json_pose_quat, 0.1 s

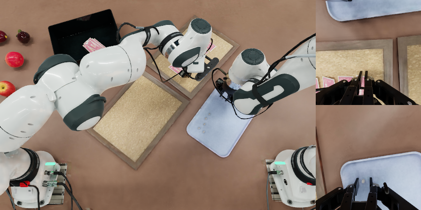R 312 -282 24, 0 0 -100, -71 -71 0, 29. L 421 -119 42, 0 1 -100, -71 70 0, 10. Camera -91 12 1038, 34 1 -94, 0 -100 -1
{"right": {"position": [0.312, -0.282, 0.024], "rotation": [0.002, -0.924, 0.382, -0.001], "gripper": 0.029}, "left": {"position": [0.421, -0.119, 0.042], "rotation": [0.002, -0.384, 0.923, 0.003], "gripper": 0.010}}

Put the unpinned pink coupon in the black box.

{"right": {"position": [0.311, -0.283, 0.027], "rotation": [0.001, -0.924, 0.382, -0.001]}, "left": {"position": [0.419, -0.118, 0.042], "rotation": [0.000, -0.384, 0.923, 0.004]}}
